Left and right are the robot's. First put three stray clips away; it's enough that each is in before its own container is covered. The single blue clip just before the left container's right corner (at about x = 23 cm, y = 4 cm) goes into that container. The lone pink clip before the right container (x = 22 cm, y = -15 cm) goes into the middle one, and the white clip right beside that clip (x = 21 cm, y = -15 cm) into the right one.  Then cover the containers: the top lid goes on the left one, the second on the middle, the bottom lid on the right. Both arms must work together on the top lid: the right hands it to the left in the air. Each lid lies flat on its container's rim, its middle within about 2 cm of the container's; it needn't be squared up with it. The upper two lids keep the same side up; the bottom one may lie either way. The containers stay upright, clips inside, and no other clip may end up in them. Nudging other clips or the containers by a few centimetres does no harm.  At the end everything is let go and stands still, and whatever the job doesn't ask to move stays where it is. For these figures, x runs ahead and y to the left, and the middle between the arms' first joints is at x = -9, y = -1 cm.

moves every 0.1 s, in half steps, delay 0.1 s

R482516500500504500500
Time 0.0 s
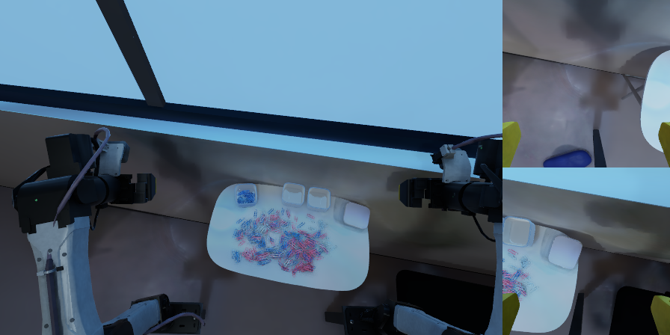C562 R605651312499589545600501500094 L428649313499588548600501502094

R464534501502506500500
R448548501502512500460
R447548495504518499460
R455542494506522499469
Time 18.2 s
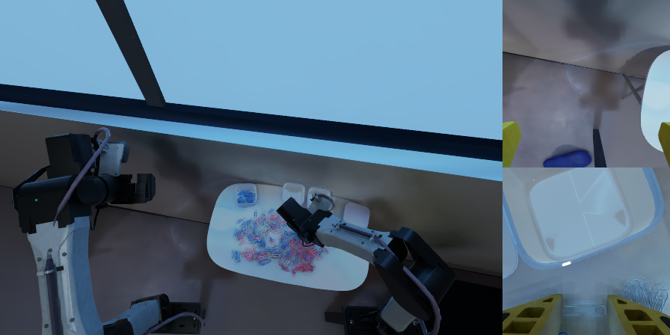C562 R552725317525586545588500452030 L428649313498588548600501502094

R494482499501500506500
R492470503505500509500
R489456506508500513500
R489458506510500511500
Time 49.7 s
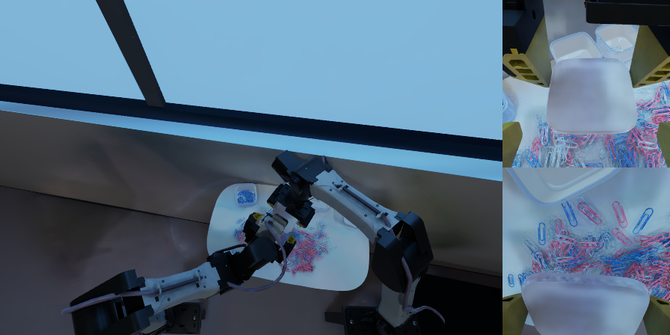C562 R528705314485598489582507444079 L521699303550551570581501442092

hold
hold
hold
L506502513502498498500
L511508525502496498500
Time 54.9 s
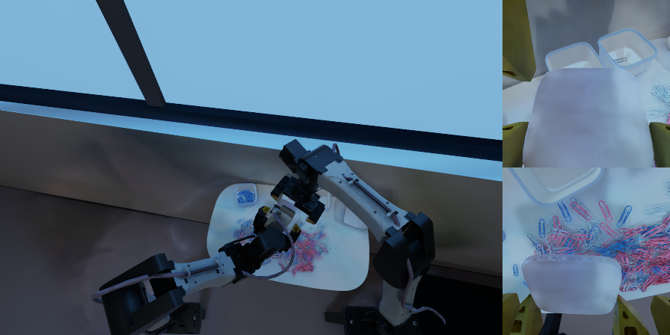C562 R535698314486598484582503443094 L526703311548549573583501445079

R600482525529494488500 L472506516498482500500
R600482527537492487500 L463508523498476498500
R598488523538490483500 L459506528498472498500
R602496521541488476500 L450508535498466498500
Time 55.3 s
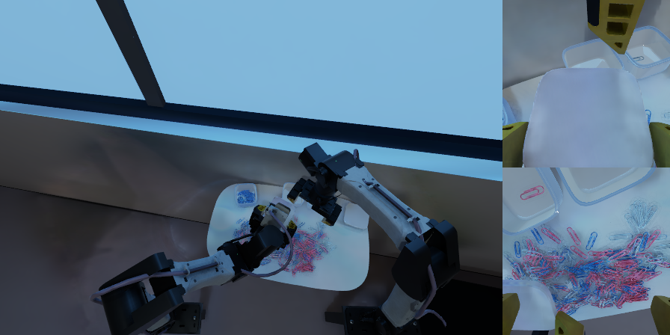C562 R548699314489599493583506445094 L521703314540550577588502453079

R604504524547488473500 L443508540498462498500
R584498523537490475500 L458504532500468498500
R588498520539492473500 L456504536499466496500
R588502526545490472500 L453506541499462496500
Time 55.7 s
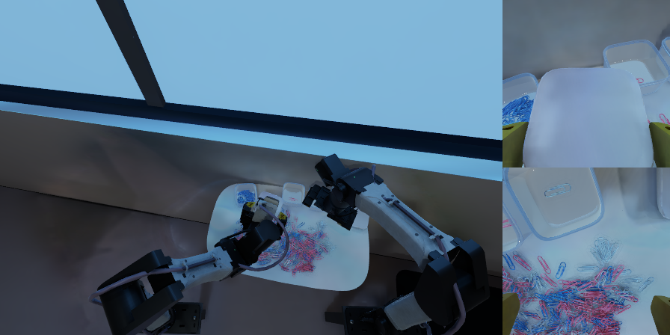C562 R559704315496599509587508451094 L513704319527551582595502468079

R604506520548490467500 L444506552499454496500
R610504522550490463500 L445502558501452496500
R612506519547490461500 L449496557503454494500
R609506518545490462500 L453496553505456493500
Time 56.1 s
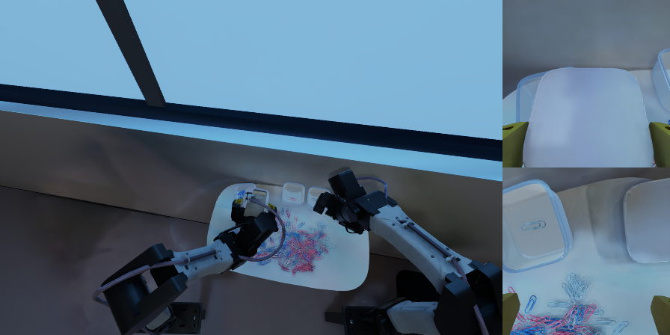C562 R571709316504595532591510459094 L502707326507552585599504490079

R585496515534494467500 L471496538505468493500
R575494514528496468500 L484506528505476493500
R567492519529496472500 L491514523503482496500
R569494517529498474500 L491520523501484496500
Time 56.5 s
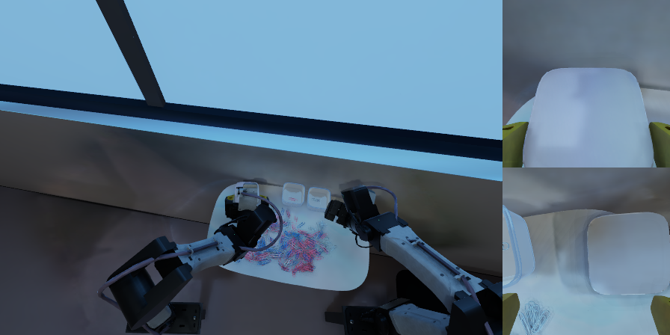C562 R580713316511588546593507465094 L497709330495552585600503504079

R558490512523500477500 L497512523503488496500
R546490514518502481500 L505504520505490493500
R538492515516502484500 L510500515505494493500
R536492515514504486500 L510502513505496495500
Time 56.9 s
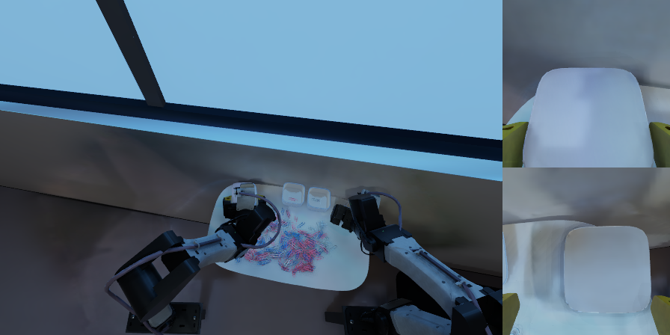C562 R585716316514584552595504468094 L495712331491552585600503508079

R534494514512506486500 L510502513503496496500
R532492516515506488500 L508506511
R532494516513506488500 L507506509
R534498512510506487500 L508506511
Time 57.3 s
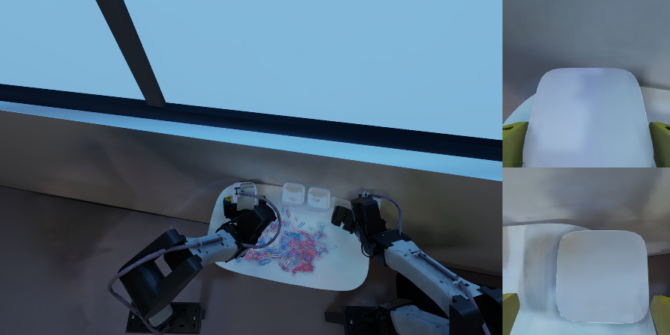C562 R586718316514582555595504470094 L495713332491552585600503508079

R530494512509508489500 L508504511
R528490512509508489500 L507502509
R526488513507508489500 L507500509
R526486513507508489500 L507500509
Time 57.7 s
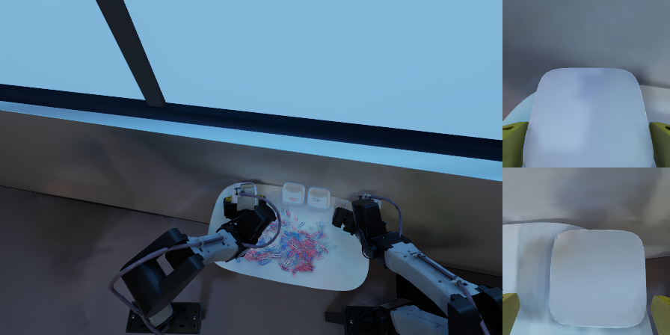C562 R587719316514582556596503471094 L495713332491552585600503509079

R526486513507510491500 L507500509
R526486513507510491500 L507500509
R520486511507508493500 L507498509
R512488511505504495500 L507496507
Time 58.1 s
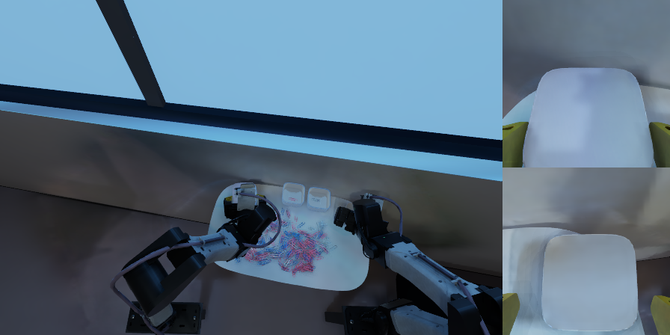C562 R590718317518580557595501468094 L495714332491552585600502509079

R505492509 L504496503
R503492506 L502496502
R499494506
R499496504
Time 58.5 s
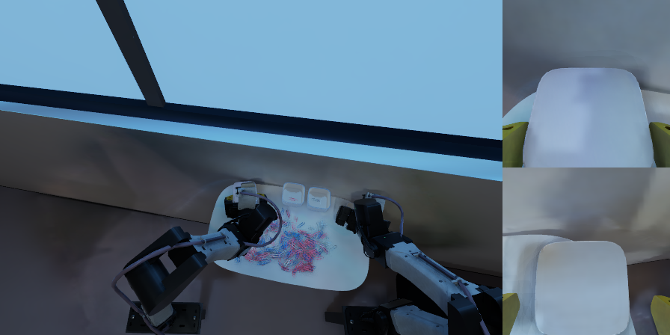C562 R591718317520580557594500467094 L496713333491551585599501510079

R497496504
R497496504
R497496504
R497496504
R497496504
R497496504
R497496504
R498496502
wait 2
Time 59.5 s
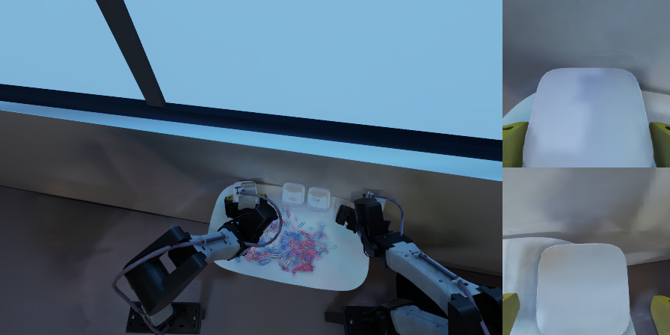C562 R591717318520579558594500467094 L496713333491551586599501510079

hold
L500500500500500500515
L500500500500500500515
L500498500500500500509
L500496500
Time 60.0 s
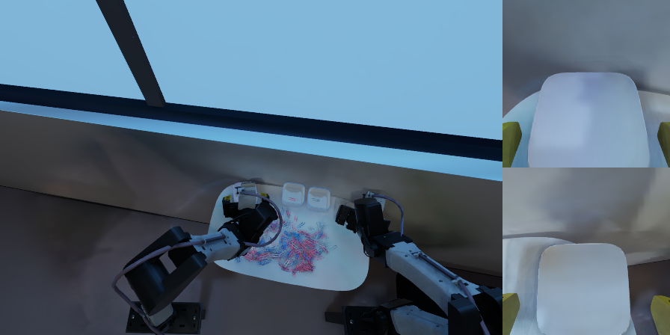C562 R590717318520579558594500467094 L496713333491551586599501510093

R501512506500496498500 L504478481
R501524510498494498500 L505458465500504500500
R503534504496494497500 L488434457
R503540492492496497500 L476416455507502493500
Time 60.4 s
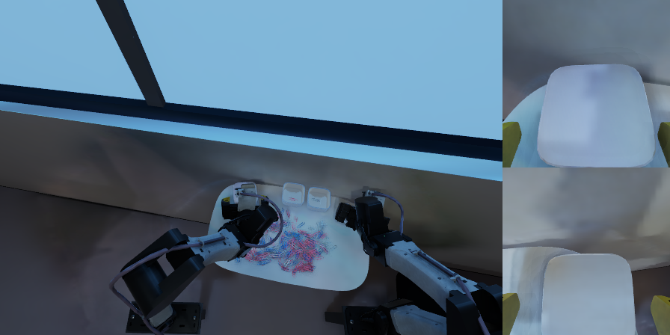C562 R590718321519578560595501469094 L496709330491552585600503509093

R502534488492496497500 L460436455
R504534481490498497500 L445456455
R505536479490498497500 L438466456498498502500
R505532479492500499500 L443472463
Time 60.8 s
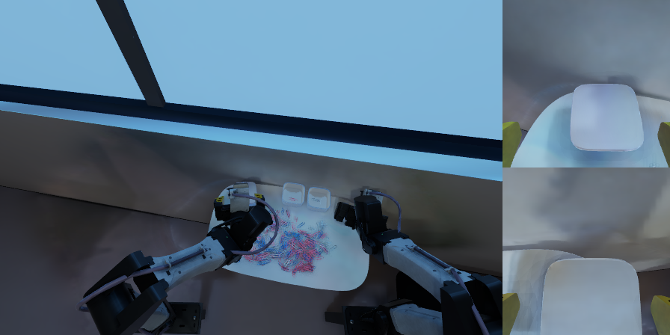C562 R590719322518577561595501470094 L490697325491550586600500510093

R505532477490500497500 L447472467
R504534473490500497500 L447482469
R504534473490500497500 L454490470495502505500
R505532475490500497495 L471502478495502505500
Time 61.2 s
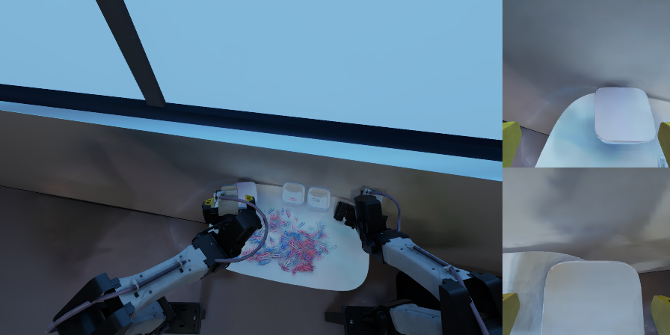C562 R590719322518577561595502470094 L483690321491549587599498511093

R504532473490500497495 L482514484495504505500
R503526479492500497494 L486524486493504507500
R502514488496500499494 L486522488493504507500
R501506496498500500494 L486522488493504507500
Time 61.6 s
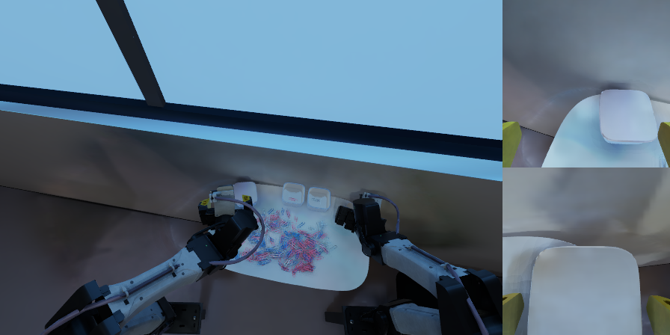C562 R591723319519580557595499470085 L483689321491548587599498511093

R500500498500500500494 L486522488495504507500
R500500500500500500494 L490516489495504505500
R500500500500500500494 L495508495
R500500500500500500494
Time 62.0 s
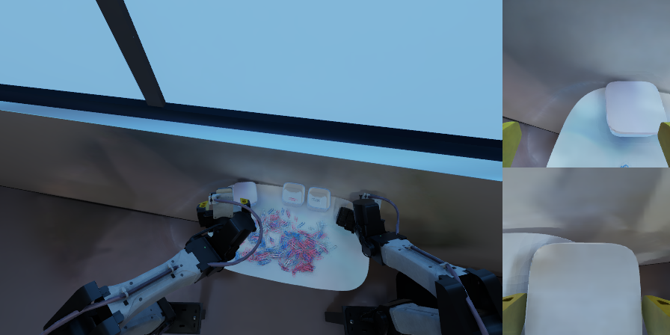C562 R591723319519580557595499470079 L481692319491551586600501510093

R500500500500500500495
R500500500500500500495
R500492500500500500507
R500484500
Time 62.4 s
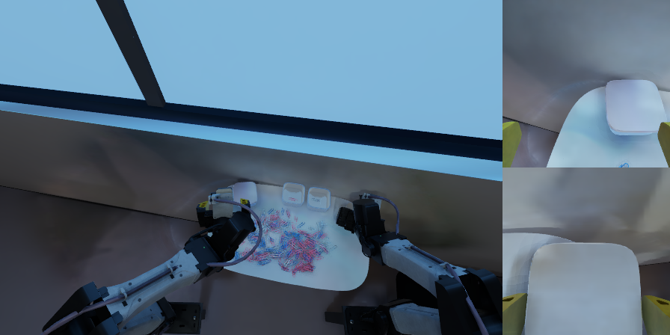C562 R591723319519580557595499470079 L481692319491551586600501509093

R500474500
R498468502
R497462510
R496458519508500501500
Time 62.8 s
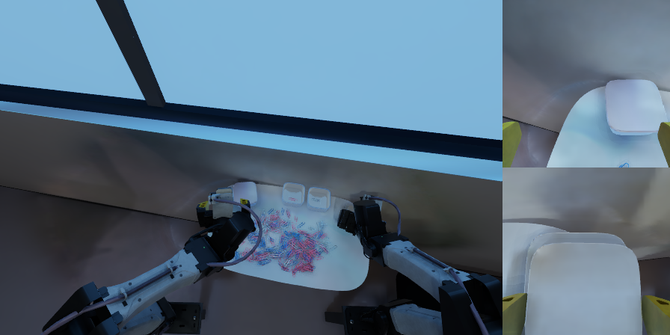C562 R591723316520582554595497470079 L481692319491551586600501509093

R495452523510500503500
R495450525510500503500
R495452525510500503500
R493458523510500503500
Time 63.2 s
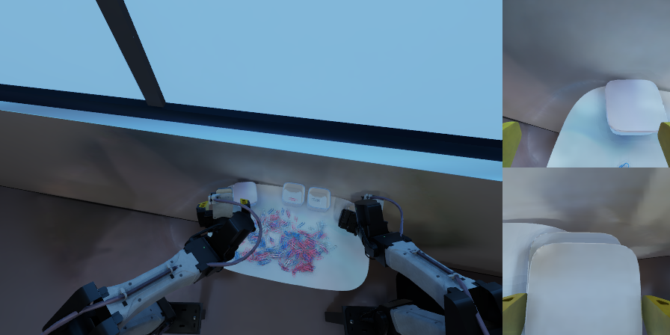C562 R591720316519582554595497470079 L481692319491551586600501509093

R495464521508500503500
R495468521508500501500
R495468523508500503500
R495468523508500503500
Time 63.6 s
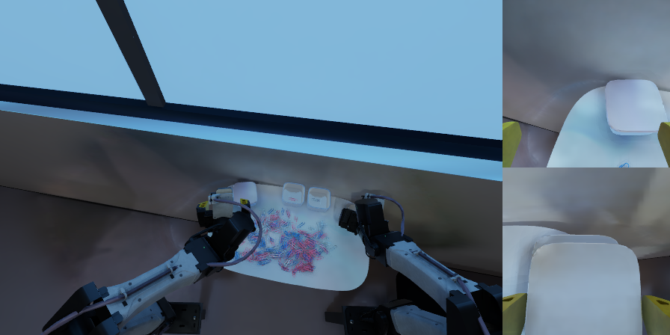C562 R591719316519582554595497470079 L481692319491551586600501509093

R495470521508500503500
R496474517508500501500
R497486508
R499494504
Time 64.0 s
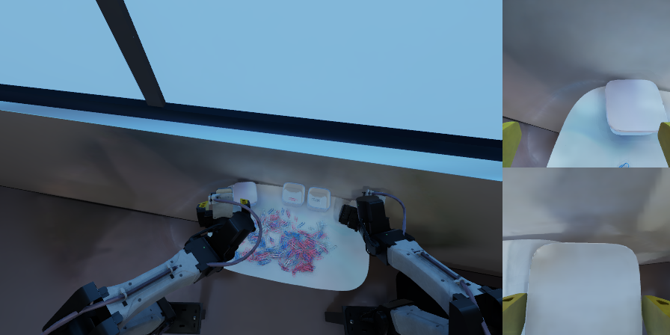C562 R591716319519580557595499470079 L481692319491551586600501509093

hold
hold
hold
hold
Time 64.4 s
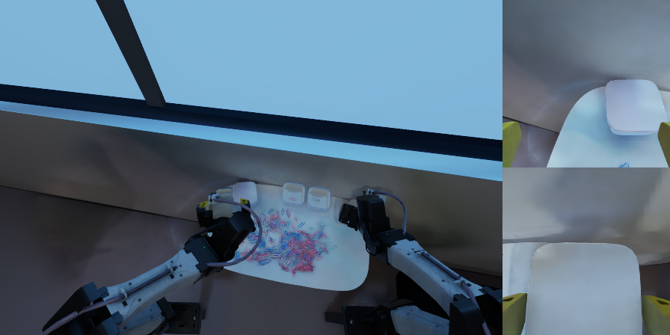C562 R591715319519580558595499470079 L481692319491551586600501509093

R478488505500498500500
R453476510500494500500
R430468520502492502500
R425468524
R428478522500498500500
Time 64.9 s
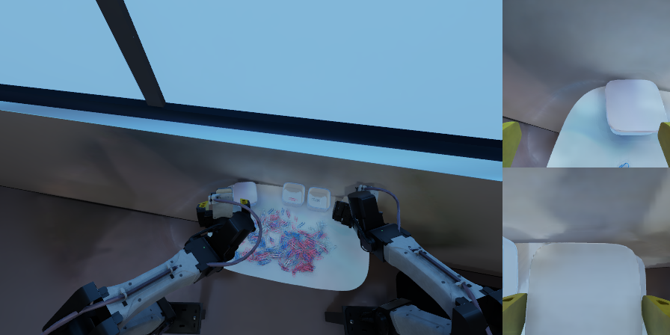C562 R581710322515580559597500476079 L481692319491551586600501509093

R428490522
R426496522500500500500
R426502522502500500500
R426508520500500500500
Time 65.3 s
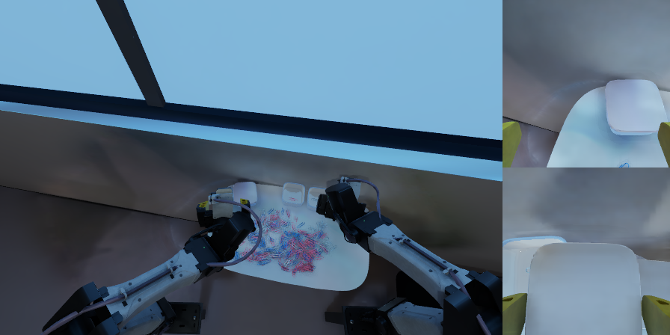C562 R567707326512579560598501480079 L481692319491551586600501509093

R424510520500498498500
R424514520
R424514520500498498500
R424514522500498498500
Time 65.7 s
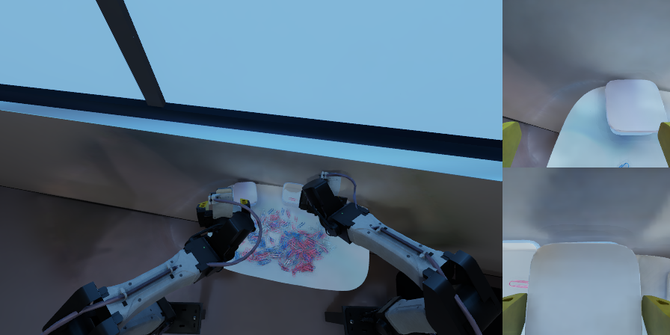C562 R554707330510579560599501483079 L481692319491551586600501509093

R430514520
R432518519499498496500
R438522516
R451522513499498496500
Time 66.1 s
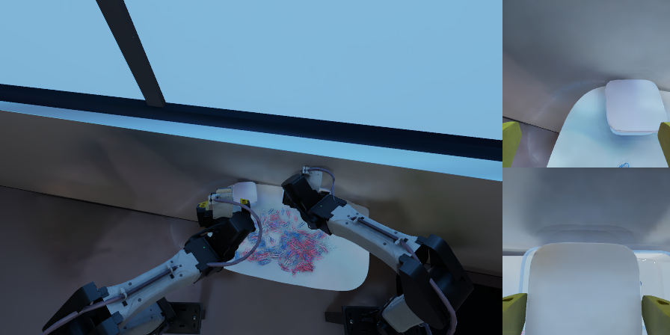C562 R541707334508579561599501486079 L481692319491551586600501509093

R469534506
R482540502
R488542502
R490536499
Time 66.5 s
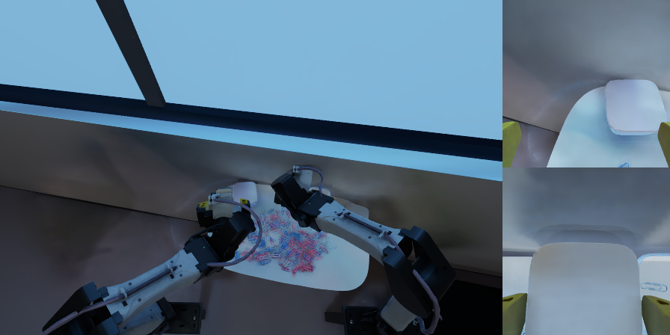C562 R537710335508579560599501486079 L481692319491551586600501509093

R494530499
R496526499
R497526496
R499524496497500496515
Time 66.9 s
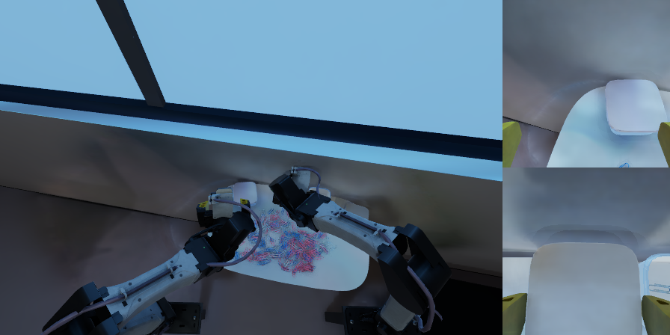C562 R537711335507579561599501486079 L481692319491551586600501509093

R499522496499500496515
R499520496499500496509
R499518494
R503506494
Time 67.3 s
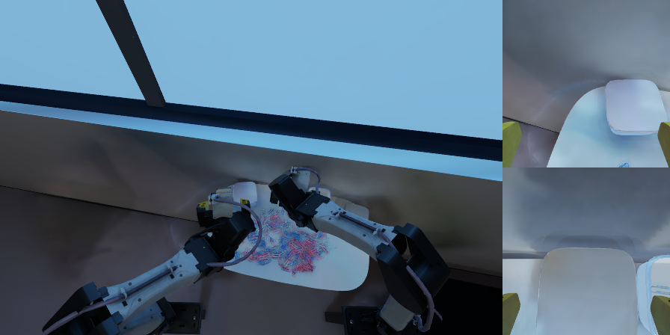C562 R536711336507579562599502486093 L481692319491551586600501509093

R503494494
R503494494
R498492498
R498492500
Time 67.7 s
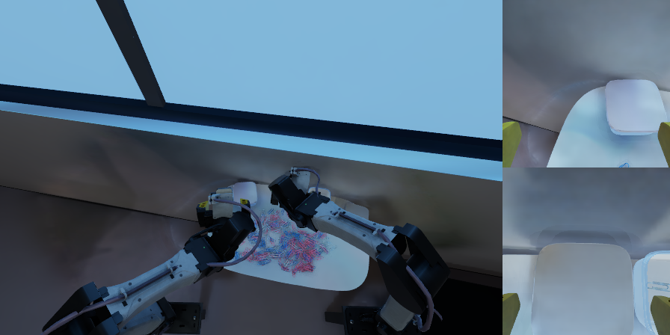C562 R537711335508579560599500486093 L481692319491551586600501509093

R498492500
R498492500
R498494498
R498494498
R500496498
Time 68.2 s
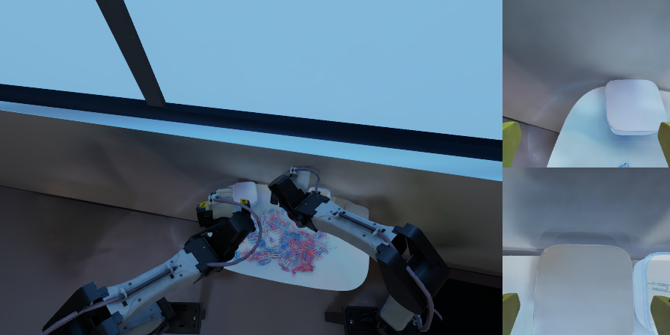C562 R537711335509579561599500487093 L481692319491551586600501509093

R500496500
R500496500
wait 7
R509482489
R517468478500502500500
R543472478500506502500
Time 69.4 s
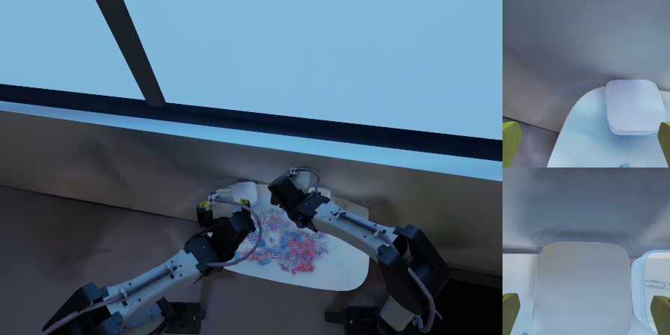C562 R537708334509579561599499486093 L481692319491551586600501509093

R570492480500508500500
R592518478496510497500
R604530478493510495500
R604530476493508495500
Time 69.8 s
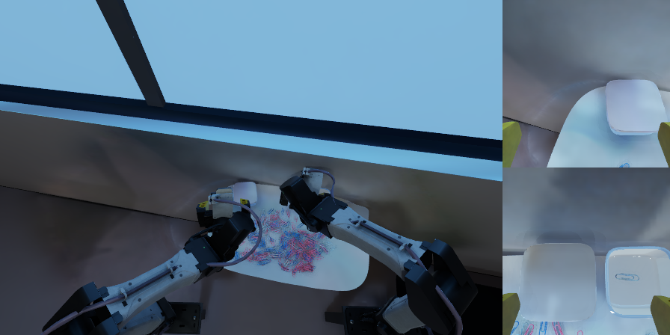C562 R548704331511578562598502481093 L481692319491551586600501509093

R590526476493504495500
R587530474492502497500
R587534472492502497500
R585538470490502497500
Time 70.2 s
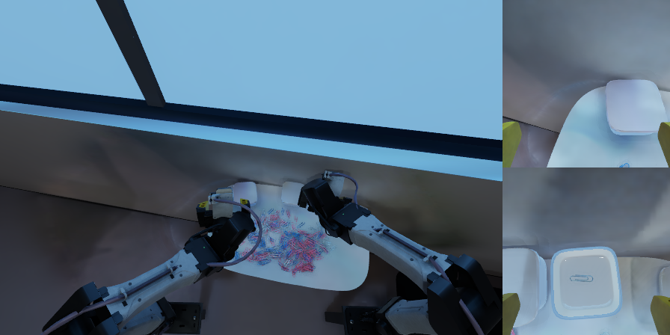C562 R562704328514577562597502476093 L481692319491551586600501509093

R583544469490502497500
R583550469490500497500
R578554467490500497500
R570558468490498497500
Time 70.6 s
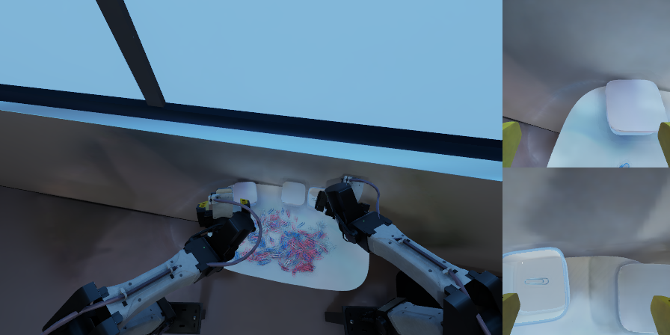C562 R575707325517577561596502471093 L481692319491551586600501509093

R558558468490498497500
R552556469488496498500
R542552470488496498500
R527540478490496499500
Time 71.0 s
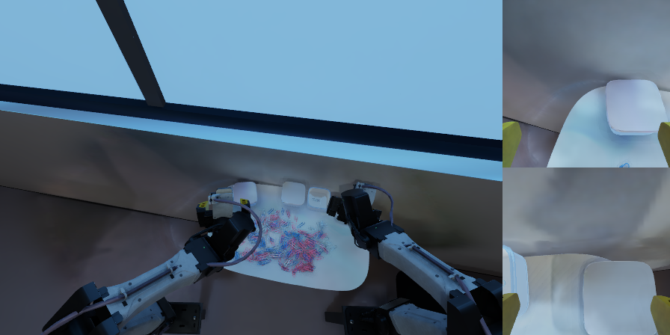C562 R584712323519577560595501469093 L481692319491551586600501509093

R521538479492496499500
R521538479492496501500
R525540476490496499500
R523540477490496499500
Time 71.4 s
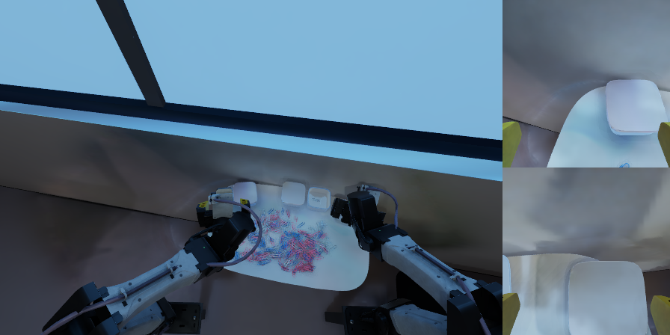C562 R587713322520577560595500469093 L481692319491551586600501509093

R519536479492496501500
R519536477492498501500
R521536477490498501500
R515534478490498501500
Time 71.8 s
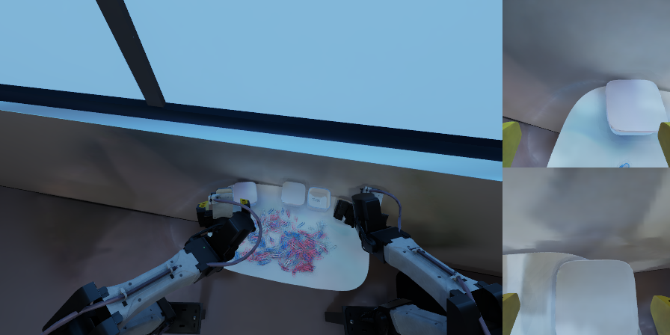C562 R589715322520577560595500469093 L481692319491551586600501509093

R511530480492496501500
R506528483492496501500
R506528483492496501500
R506528483492498501500
